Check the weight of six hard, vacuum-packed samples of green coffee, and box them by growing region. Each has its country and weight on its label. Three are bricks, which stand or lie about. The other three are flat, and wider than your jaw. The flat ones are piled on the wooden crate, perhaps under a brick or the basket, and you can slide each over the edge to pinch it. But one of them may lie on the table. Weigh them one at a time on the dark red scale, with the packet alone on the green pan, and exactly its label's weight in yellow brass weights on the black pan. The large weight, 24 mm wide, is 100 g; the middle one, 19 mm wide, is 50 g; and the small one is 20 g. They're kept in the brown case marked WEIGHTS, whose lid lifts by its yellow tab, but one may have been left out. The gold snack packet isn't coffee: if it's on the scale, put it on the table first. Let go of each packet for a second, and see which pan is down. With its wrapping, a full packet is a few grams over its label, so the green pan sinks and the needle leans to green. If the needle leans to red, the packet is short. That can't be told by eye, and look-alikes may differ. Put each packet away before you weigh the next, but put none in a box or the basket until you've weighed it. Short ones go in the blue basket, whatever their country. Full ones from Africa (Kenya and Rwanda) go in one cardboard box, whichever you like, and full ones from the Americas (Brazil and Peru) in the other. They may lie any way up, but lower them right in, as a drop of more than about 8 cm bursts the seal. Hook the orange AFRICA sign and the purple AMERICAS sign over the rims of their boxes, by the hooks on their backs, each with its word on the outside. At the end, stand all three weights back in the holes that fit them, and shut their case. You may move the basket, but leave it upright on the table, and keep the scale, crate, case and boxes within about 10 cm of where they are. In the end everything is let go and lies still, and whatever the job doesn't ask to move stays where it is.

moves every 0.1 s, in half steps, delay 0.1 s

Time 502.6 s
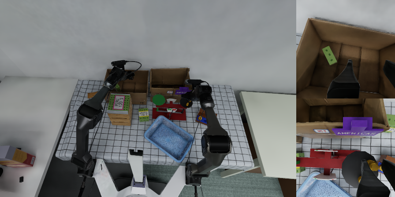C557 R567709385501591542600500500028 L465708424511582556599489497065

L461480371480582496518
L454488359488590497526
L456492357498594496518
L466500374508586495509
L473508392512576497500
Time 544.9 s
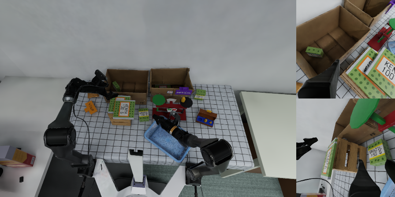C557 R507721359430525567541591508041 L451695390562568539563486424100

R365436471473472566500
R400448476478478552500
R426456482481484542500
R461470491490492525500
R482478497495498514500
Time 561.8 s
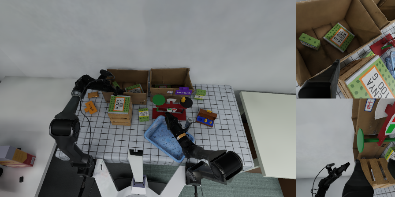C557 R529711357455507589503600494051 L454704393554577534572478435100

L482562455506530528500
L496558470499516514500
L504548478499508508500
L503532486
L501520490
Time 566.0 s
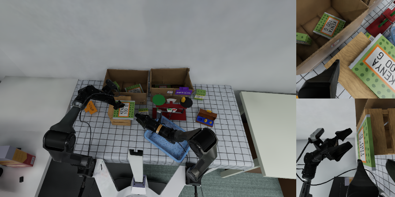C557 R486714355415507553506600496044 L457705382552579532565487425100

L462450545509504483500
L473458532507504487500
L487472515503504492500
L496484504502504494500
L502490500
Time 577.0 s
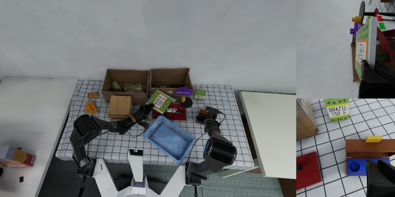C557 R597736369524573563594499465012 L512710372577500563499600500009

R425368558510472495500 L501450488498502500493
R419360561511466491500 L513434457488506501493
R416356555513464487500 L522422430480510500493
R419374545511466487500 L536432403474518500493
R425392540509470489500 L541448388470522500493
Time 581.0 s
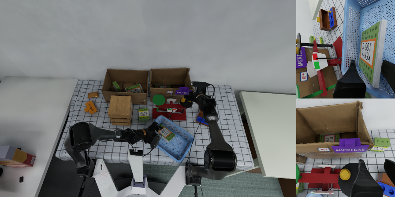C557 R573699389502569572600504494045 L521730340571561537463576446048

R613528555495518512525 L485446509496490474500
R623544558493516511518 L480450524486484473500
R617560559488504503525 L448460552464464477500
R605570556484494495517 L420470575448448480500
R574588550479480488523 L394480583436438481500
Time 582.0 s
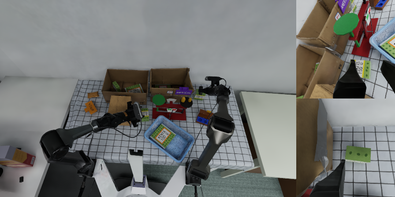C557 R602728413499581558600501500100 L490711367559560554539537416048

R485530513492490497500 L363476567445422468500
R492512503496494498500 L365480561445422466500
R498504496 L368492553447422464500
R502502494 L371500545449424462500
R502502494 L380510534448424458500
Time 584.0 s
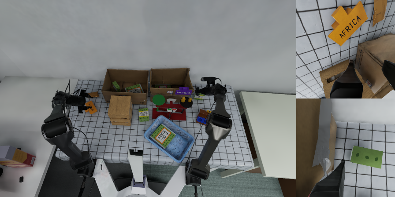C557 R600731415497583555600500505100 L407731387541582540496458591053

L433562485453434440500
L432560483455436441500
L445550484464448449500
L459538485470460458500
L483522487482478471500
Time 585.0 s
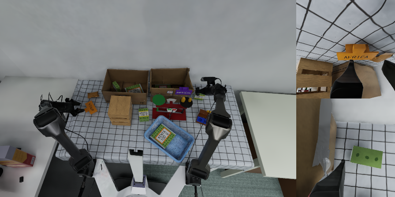C557 R600731415497583555600500505100 L392743385552576539444496582053

L507504491497502492500
L504502496
hold
hold
hold
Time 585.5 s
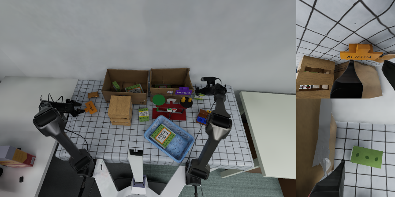C557 R600731415497583555600500505100 L393744384555575538444499583053

hold
R501520508 L511528507
R503540514500504500500 L519558512
R504560524 L521570514
R502568530 L523572512
R498558526502504500500 L515546507
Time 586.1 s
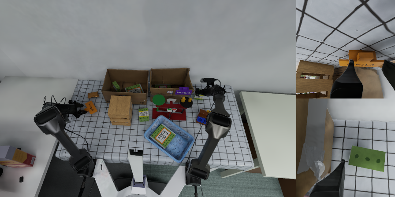C557 R602739416498584554600500504100 L395752386556574538444500583053

R496544524 L508526503
R493520519 L504512500498500502460
R493506513 L504508498498500502460
R493498511 L504508498498500502462
R493498509 L504506498498500502476
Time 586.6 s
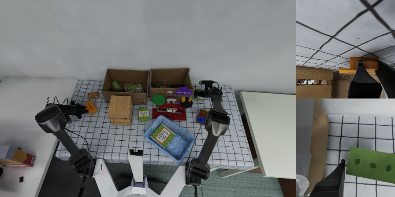C557 R602745418499584554600499502100 L396755387555574539444499583026

R493498509 L504506498498500502476
R493498509 L502506498498500502476
R495500506502500500460 L502506496
R496500504500500500460 L502506496
R498502502500500500460 L502504496
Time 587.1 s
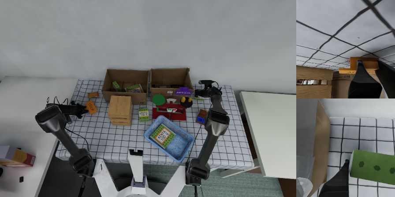C557 R600745419499583555600499503069 L396755387555574539443499582026

R504502500500502500460 L502504496
R504502498500502500460 L502504496
R504502498500502500460 L502504496
R504502498 L502504496
R504502498 L502504498
L502504498
L502504496
L504474496502510506490
L506444496505518512490
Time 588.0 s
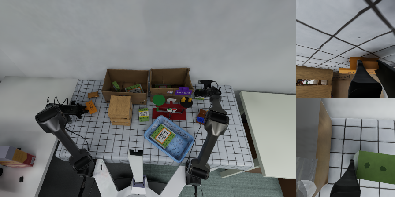C557 R600745420499583555600500503069 L396754387555574539444498583026

R504470496 L514424495514540529490
R507438493502502502490 L518408497522560542490
R511394487504512506490 L522406502528574552490
R515354487511518507490 L522412502529580558490
R507320483519522507490 L522416502529580560490
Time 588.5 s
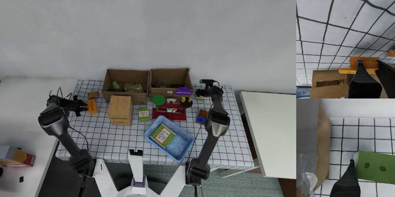C557 R602737417500584555600502497069 L400742386544585528483477596026

R498310478520522504490 L522416504529580562490
R476314472520516496490 L525410510531580562490
R459318469519510488490 L527404516531578562490
R429332470517502483490 L536392521535576563490
R405342470516496481490 L542382525539574563490
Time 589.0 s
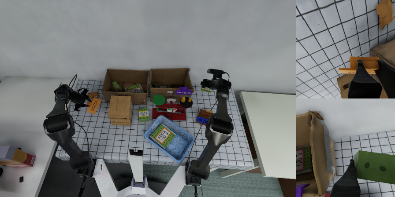C557 R599704412509577563599500485069 L409727387522594525548468581026

R381366466513494487490 L558368541549566560490
R369386463512494495490 L569356557557558558490
R356418456504492504490 L586362565563556553490
R349442450499492510490 L596372568562556551490
R347464444495488508490 L595404558552560550490
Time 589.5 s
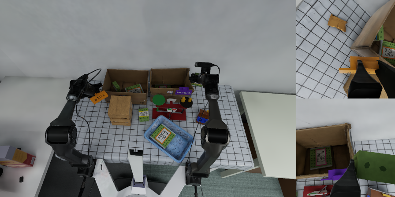C557 R572687406508575566600498491069 L426706396504587550590475536026

R349478440491486507490 L592430547542564551490
R350490436490482501490 L571450532532554544490
R352496434490480495490 L554462524523546536490
R356504432490480495490 L525470516516526521490
R360510431490484497490 L507476513509512511490
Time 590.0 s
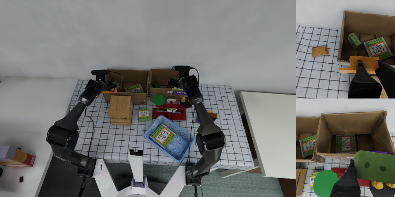C557 R540688394499580560600498504069 L442700401503577564600498497026

R380512438492490501490 L497478512506502503490
R397514442492494503490 L495480510506498502490
R430522460494498502490 L495478510506498500490
R458532473 L493476511506498500490
R481536488 L495480508
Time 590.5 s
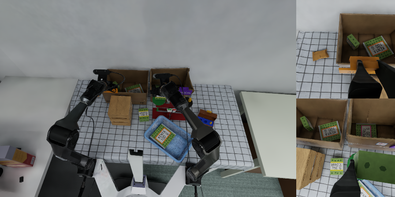C557 R520693384494584555600500510069 L443698402503576565600500495026

R490534497 L494488504
R494516500 L496496500
R494500500 L496498500
R496492500504498500522 L496498500
R496490498502498500522
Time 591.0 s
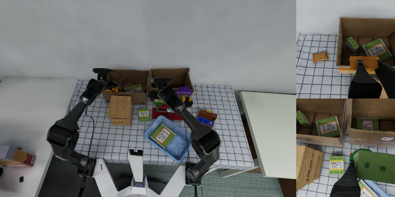C557 R520699384496584554600500509072 L443697403503575566600500495026

R496490498502498500518
R498490496
R498492496
R498492498
R500492498
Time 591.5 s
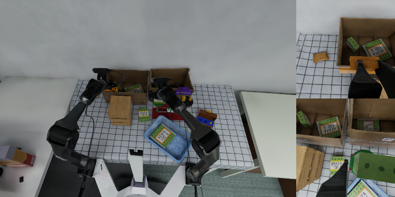C557 R519699384495583555600500509090 L443697403503575566600500495026

R502494498
R504498498
hold
hold
hold
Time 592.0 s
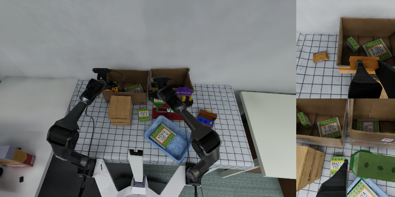C557 R519698384495583555600500509090 L442697403503575566600500495026

hold
R500502500
R500504500
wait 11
L500520502
L498538506
L499556510
L501566512
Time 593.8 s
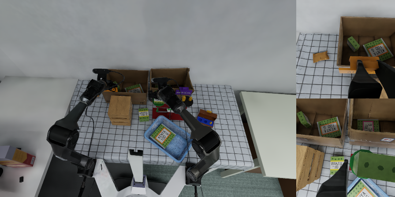C557 R519698383495583555600500509090 L442700403503575566600500496026

L503568512
L503564510
L503558508
L502554504
L502548502
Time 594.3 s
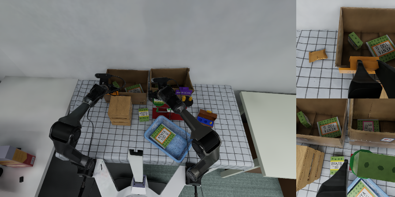C557 R519698383495583555600500509090 L442712405502575566600501496026

L502546502
L502532502
L502520500
L504512500
L504510500
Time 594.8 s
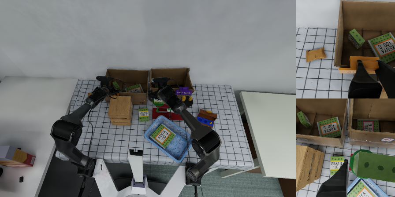C557 R519698383495583555600500509090 L442716405502575566600501496026

L502510500
L502510500
L502510500
L502508500
L502504500
hold
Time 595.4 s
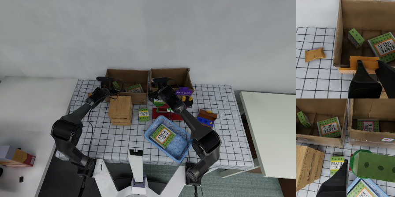C557 R519698383495583555600500509090 L442717405503575566600500496026

hold
L500502500500500500524
L500502500500500500524
L500500500500500500519
hold
hold
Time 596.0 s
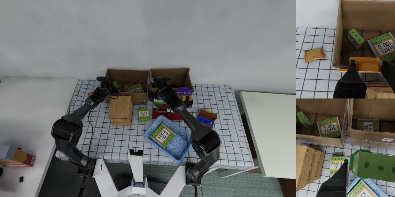C557 R519698383495583555600500509090 L442717405503575566600500496048

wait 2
L498476480
L497452464
L483422441508506497500
L474402428516514495500
L466402427526518494500
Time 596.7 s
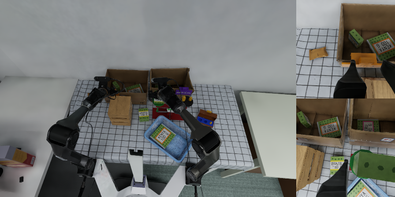C557 R519698383495583555600500509090 L440707398505573569600500493048

L458410433532520495500
L466428449532516497500
L475440464530512500500
L488460481520504498500
L495476492512502499500
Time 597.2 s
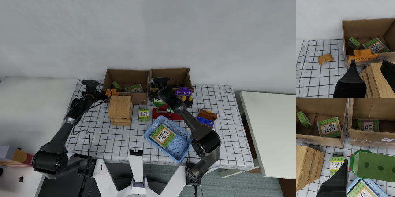C557 R519698383495583555600500509090 L433695388513560579598501483048

L500486498508500497500
L500488500
L500488500
L500486500
L500490500
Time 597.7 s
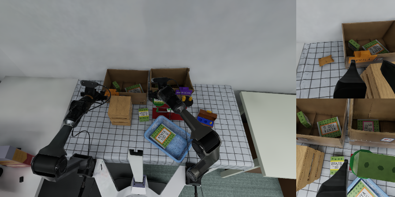C557 R519698383495583555600500509090 L433694387513558580599501483048

L500494500
hold
hold
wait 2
R500508500
R500514500
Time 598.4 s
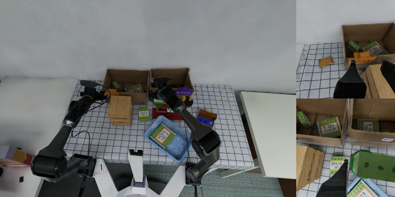C557 R519698383495583555600500509090 L433693388514557581599500483048

R500512500500500500460
R500506500500500500460
R500500500500500500460
R500500500500500502460
R500500500500500502460
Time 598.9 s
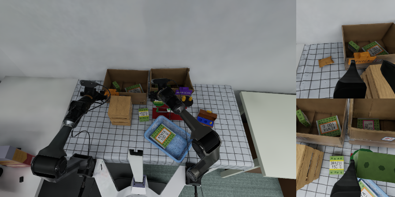C557 R519700383495584555600499510069 L433693388514557581599500483048

R500500502500500502460
R502478504
R505456508502502502490
R521444530506510502490
R539444555510518501490
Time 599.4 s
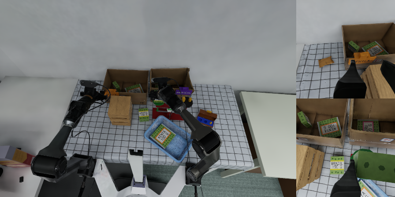C557 R520695384495582556600500509069 L433693388514557581599500483048

R564458591518524499490
R584466618526528498490
R597474632531528491490
R598476640535524487490
R598488640533520487490
